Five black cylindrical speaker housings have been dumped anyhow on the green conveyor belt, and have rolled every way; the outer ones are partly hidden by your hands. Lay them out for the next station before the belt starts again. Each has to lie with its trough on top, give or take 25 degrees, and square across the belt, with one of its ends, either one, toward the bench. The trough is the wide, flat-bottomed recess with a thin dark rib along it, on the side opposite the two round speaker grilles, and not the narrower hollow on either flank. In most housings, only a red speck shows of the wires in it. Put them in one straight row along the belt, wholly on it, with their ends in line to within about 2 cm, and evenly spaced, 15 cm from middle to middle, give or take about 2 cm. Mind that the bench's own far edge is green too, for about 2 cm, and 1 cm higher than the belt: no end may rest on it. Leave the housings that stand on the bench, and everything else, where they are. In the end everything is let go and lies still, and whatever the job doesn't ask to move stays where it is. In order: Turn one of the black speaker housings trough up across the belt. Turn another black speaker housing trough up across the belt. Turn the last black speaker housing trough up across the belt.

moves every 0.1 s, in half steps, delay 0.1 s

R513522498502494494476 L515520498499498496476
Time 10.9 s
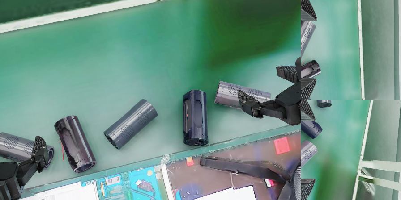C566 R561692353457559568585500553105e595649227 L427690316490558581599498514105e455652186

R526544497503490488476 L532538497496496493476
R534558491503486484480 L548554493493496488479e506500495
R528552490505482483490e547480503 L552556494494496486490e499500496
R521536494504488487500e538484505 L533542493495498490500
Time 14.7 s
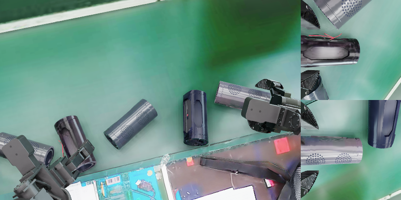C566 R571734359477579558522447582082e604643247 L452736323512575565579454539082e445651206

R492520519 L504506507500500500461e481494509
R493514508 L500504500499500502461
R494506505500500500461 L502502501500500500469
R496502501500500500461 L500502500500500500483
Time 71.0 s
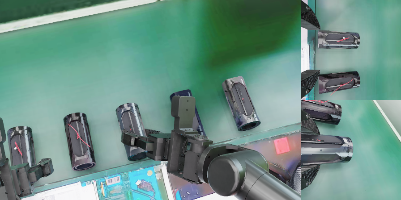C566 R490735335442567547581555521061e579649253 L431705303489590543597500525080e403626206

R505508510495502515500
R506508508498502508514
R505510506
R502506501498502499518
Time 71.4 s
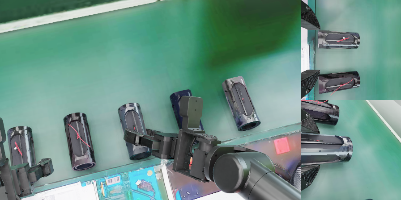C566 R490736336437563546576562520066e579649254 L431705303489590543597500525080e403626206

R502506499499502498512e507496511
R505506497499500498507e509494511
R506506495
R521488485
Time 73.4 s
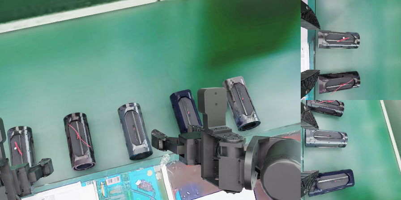C566 R513707327464577552593528524081e606641249 L431705303489590543597500525080e403626206

R516482496502500486500
R516490496503500490500
R512498495502498492500
R512504495500500494500
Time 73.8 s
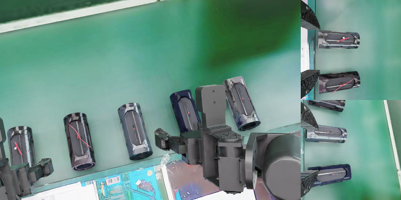C566 R516704327470579553595520524081e607640250 L431705303489590543597500525080e403626206

R506502495
R501502498
hold
hold
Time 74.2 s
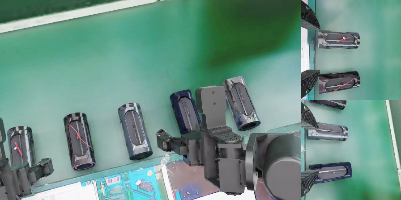C566 R517705326471580553595518524081e607640250 L431705303489590543597500525080e403626206

hold
hold
hold
hold
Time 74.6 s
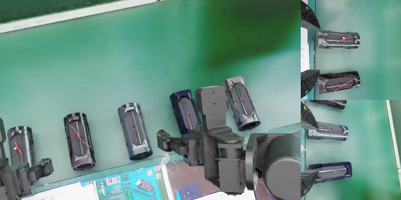C566 R517705326472580553595518524081e607640250 L431705303489590543597500525080e403626206

hold
hold
hold
hold
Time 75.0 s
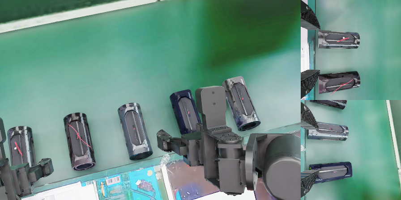C566 R517705326472580553595518524081e607640250 L431705303489590543597500525080e403626206

hold
hold
hold
hold
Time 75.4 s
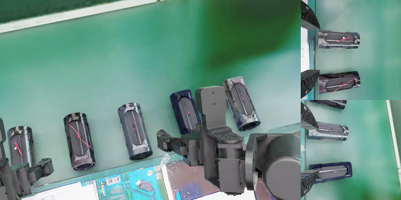C566 R517705326472580553595518524081e607640250 L431705303489590543597500525080e403626206

done
